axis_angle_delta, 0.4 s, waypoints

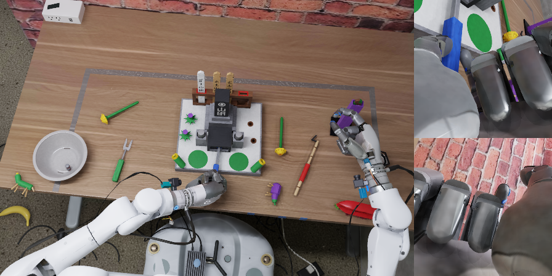R 505 -296 319, 37 90 24, -90 28 34, 22, tips -23 -148 238, -20 -175 238, -2 -142 143, 18 -144 136, 36 -150 126. L 406 7 51, 89 -12 -43, -12 -99 2, 12, tips -41 153 228, -42 173 229, -14 143 136, 7 145 130, 26 152 122. Camera -9 -10 1352, 38 4 -92, 10 -100 0

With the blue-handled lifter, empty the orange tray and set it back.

right position: 0.0 0.0 -0.1; rotation: 0.78 0.58 -0.23 0.1; gripper: 2.4; thumb: 0.0 -0.1 0.0; index: 0.0 0.1 0.0; middle: 0.0 0.0 0.0
left position: 0.2 -0.1 0.1; rotation: -0.03 0.90 0.43 2.8; gripper: 0.0; thumb: -0.1 -0.1 0.1; index: 0.0 0.0 0.0
